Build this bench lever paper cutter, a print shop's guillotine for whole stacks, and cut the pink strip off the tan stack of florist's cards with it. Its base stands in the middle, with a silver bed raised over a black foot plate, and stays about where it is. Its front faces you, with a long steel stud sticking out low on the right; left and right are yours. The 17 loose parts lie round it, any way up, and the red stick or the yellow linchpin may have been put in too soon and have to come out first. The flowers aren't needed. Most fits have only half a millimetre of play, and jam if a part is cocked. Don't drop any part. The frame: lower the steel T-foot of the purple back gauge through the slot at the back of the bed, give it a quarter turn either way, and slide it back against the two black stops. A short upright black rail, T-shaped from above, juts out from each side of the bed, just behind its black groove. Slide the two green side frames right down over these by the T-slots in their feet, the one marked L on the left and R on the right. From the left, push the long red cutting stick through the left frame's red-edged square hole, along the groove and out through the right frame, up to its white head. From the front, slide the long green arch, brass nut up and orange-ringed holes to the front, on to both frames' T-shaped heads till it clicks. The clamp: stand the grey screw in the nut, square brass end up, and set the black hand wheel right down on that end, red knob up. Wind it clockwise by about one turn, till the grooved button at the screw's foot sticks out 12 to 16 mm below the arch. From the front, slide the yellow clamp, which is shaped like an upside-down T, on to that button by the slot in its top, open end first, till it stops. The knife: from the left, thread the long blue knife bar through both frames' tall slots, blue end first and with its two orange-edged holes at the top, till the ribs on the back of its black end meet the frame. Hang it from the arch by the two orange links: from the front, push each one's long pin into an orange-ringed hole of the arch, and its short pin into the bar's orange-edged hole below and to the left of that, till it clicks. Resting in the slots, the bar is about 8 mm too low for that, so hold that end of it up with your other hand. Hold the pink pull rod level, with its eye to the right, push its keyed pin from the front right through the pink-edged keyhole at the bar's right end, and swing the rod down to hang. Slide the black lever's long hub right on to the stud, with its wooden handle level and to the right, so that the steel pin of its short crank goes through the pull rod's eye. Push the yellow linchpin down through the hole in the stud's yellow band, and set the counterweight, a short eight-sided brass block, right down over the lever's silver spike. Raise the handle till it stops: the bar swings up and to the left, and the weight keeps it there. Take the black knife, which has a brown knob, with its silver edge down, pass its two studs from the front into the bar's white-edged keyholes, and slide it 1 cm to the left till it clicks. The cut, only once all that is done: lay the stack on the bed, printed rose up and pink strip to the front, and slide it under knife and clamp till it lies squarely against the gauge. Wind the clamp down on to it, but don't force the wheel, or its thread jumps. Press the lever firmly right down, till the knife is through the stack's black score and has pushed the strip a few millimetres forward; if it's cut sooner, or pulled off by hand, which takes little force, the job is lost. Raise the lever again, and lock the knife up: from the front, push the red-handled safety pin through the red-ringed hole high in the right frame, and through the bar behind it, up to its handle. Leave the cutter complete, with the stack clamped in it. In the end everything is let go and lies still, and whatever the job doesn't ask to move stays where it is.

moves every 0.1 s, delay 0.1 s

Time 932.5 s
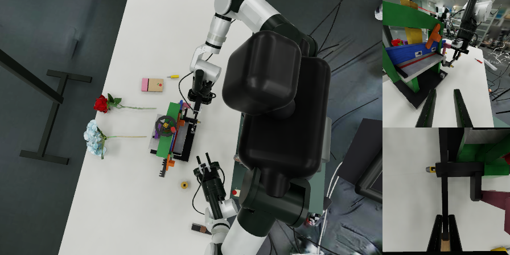C577 R511799347493595471403500523010e539694403 L513784281472526593593484532030e527711192

R498500500
R498500500
hold
R498499500
R498499500
hold
R498499500
R498499500
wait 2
R499500500500501500514
R499500500500501500512
R499500500500500501509
hold
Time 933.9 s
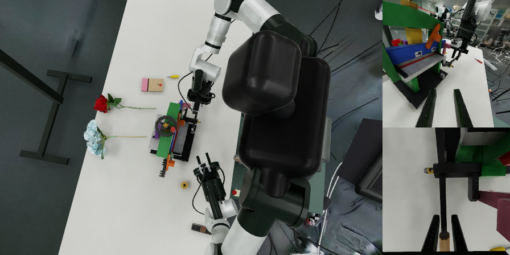C577 R510799347492595471403499524020e539694403 L513784281472526593593484532030e527711192

R502501500
R503501500
R503501500
R503501500
R503501500
R503501500
hold
